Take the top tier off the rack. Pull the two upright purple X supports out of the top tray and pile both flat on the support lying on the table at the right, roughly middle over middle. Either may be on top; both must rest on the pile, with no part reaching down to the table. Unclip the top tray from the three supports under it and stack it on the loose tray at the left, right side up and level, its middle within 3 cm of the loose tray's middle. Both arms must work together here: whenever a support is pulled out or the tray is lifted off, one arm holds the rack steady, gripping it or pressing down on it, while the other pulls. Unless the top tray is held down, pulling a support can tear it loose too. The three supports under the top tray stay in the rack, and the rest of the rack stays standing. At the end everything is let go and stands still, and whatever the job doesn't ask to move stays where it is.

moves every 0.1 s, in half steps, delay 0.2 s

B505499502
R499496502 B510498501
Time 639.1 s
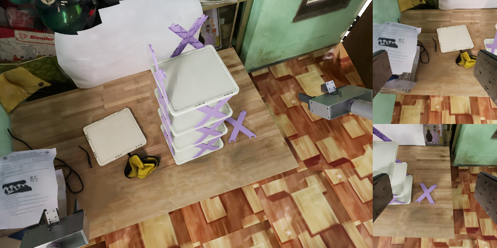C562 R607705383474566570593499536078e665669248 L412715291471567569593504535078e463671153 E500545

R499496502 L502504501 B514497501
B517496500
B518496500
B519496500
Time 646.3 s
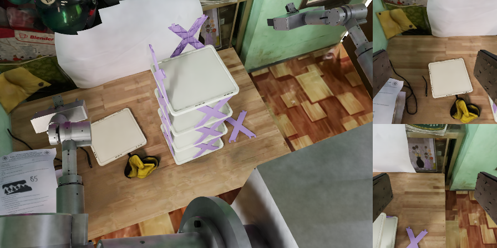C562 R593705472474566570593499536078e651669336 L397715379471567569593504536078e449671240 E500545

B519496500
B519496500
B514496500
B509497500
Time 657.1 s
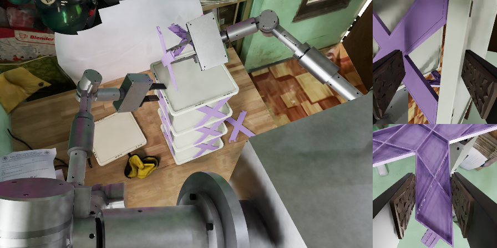C562 R502680406410542493534560428031e633666347 L478731402571557542549418529052e444664284 E500545

R708518550516492493490e626496497
R800498532530480490490e687480485
R712500528519492490490e633482489
R690484496520484488490e624468484
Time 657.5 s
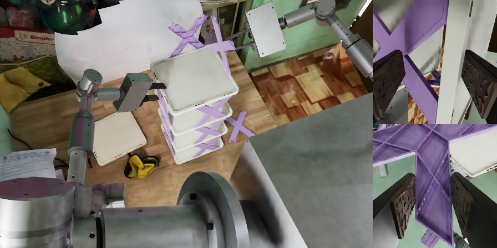C562 R556684420413549494542569441031e662666347 L478731402570557543549418529052e444664284 E500545

R726462461528470487490e651448474
R715460458525472484490e644438472
R624472462515480489490e584456481
R546488486506492496490e533482491
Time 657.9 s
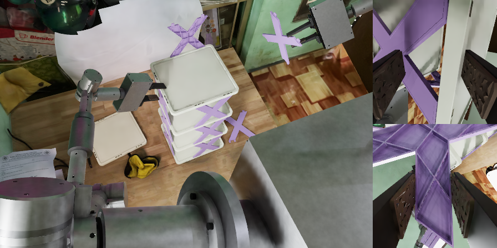C562 R598678414419557488557572461031e689659343 L479731403570557542549418529052e444664284 E500545

R508498497
hold
hold
hold
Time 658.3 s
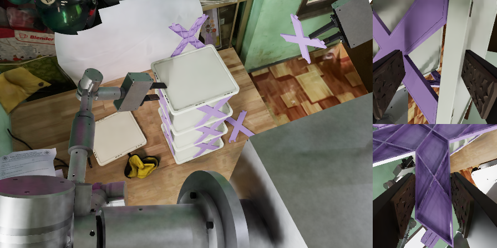C562 R603676412421559487560572465031e697655341 L479731403571557542549418529052e444664285 E500545

R499502502e500500500
R495506509504500501490e496502500
R491514518507500505490e493506502
R486524525509500505490e489508502
R482532530511500506490e483510504
R476538536512500507490e481512506
R474548541515500506490e478512507
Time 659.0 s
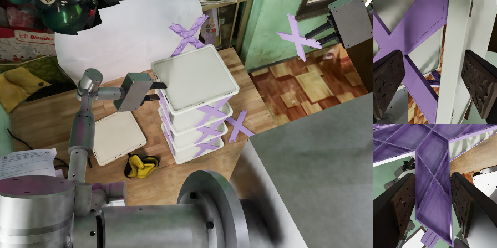C562 R601681417418557490557577470031e695656342 L479731403571557542549418529052e444664285 E500545

R472558545519500505490e474514507
R470566544522500504490e472514506
R467576543522498504490e467516507
R467584543523498500490e465516508
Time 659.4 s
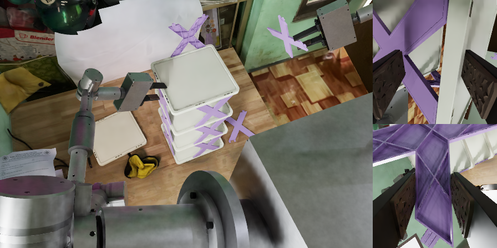C562 R595693426416555498554582482031e690659343 L479731403571557542549418529052e444664285 E500545

R468590539527498497490e465514508
R468600535527496495490e463514507
R468610528527496491490e460514508
R470612523528494489490e460514508
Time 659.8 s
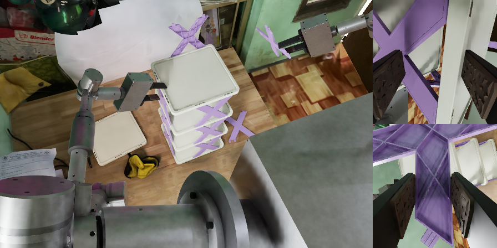C562 R589712435417555507555583501031e683662344 L479731403571557542549418529052e444664285 E500545

R471618515529492485490e456514509
R477620509530490484490e459512508
R477622500529486479490e457512507
R481622493528484476490e457510507
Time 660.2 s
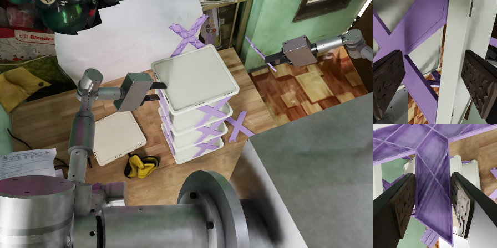C562 R583738438422561515563574523031e674665346 L479731403571557542549418529052e444664285 E500545

R484616485528482476490e457508505
R491614479529482475490e460508504
R494610476527478474490e460506504
R499602474525476473490e461506507
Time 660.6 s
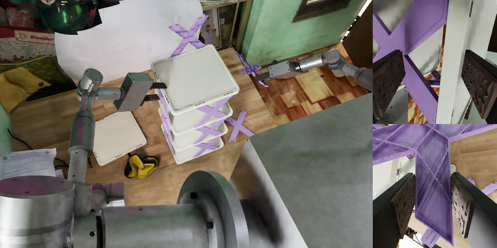C562 R581763436433571521570553547031e665667347 L479731403571557542549418529052e444664285 E500545

R502592473525476473490e464504504
R505586470523476472490e467504502
R510576469521476474490e467504502
R513566473517476477490e470502501
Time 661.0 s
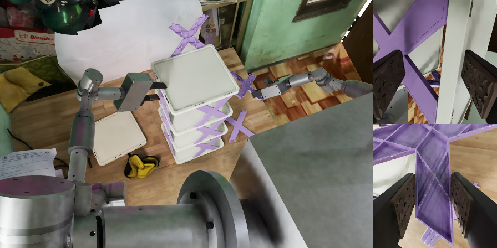C562 R582784430444580523568528568031e658668348 L479731403571557542549418529052e444664285 E500545

R512558475515478478490e473502503
R510548480514482480490e478502502
R511538483513484483490e481502499
R512530485509486486490e485500499
